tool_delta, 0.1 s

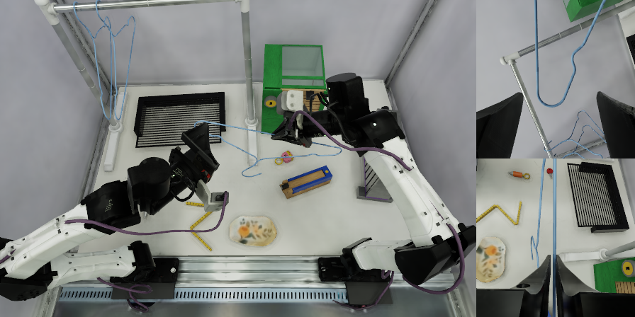R 64 628 427, -91 38 17, 8 -23 97, 4. L -108 590 389, 61 26 75, -35 94 -4, 86. Camera 980, -4 87 50, 100 4 0

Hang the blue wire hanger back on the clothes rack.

R500500500500500500496 L496499523500499500501
